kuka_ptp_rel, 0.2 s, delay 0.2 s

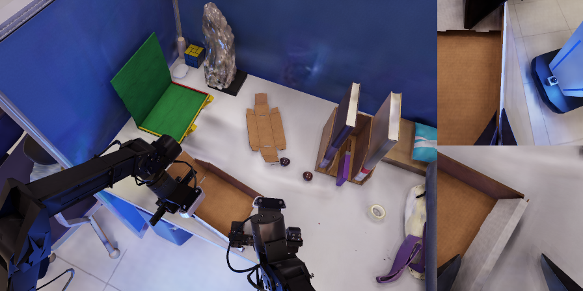R joints 27 97 52 -7 10 16, 374 -135 27, 57 12 -81, 16 -99 -4, 88. L joints -17 129 98 -57 41 89, 365 46 29, -24 -64 -73, -94 35 0, 2. Camera 166 -77 747, 50 13 -86, 24 -97 0

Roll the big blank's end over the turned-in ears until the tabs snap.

R: PTP_REL {A1 3.18, A2 2.06, A3 2.30, A4 -3.93, A5 6.78, A6 9.74}
L: PTP_REL {A1 0.01, A2 0.08, A3 -0.03, A4 0.13, A5 0.08, A6 -0.01}
L: GRIP(0.0)
